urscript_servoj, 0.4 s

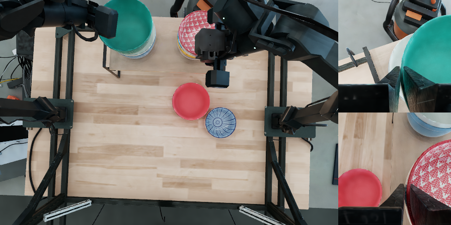R joints -28 102 114 -72 -11 -28, 176 -81 293, 6 53 -85, 100 1 7, 5. L joints 43 90 102 -68 -7 -25, 275 194 315, 46 -30 -84, -38 -92 12, 4. Camera 3 -6 799, 2 1 -100, 3 -100 -1
servoj([-0.4923, 1.7832, 1.9886, -1.2596, -0.1909, -0.4892]) # right
rq_move(240) # right
servoj([0.7540, 1.5735, 1.7814, -1.1910, -0.1197, -0.4313]) # left
rq_move(243) # left

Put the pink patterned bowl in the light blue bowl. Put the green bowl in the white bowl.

servoj([-0.5410, 1.7946, 1.8334, -1.1100, -0.1967, -0.5192]) # right
rq_move(255) # right
servoj([0.7714, 1.5538, 1.5354, -0.9685, -0.1375, -0.4723]) # left
rq_move(255) # left
